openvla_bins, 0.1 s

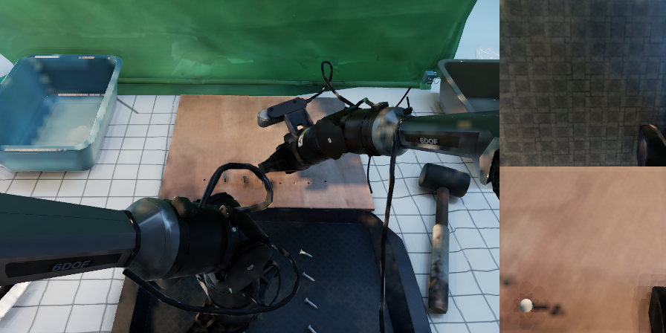R 62 -11 690, -30 17 94, 87 -35 34, 0. L -18 211 486, 0 66 75, 73 -52 45, 6. Camera 531, 3 -67 -74

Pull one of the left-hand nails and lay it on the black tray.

128 128 128 128 128 128 0 128 128 128 128 128 128 10
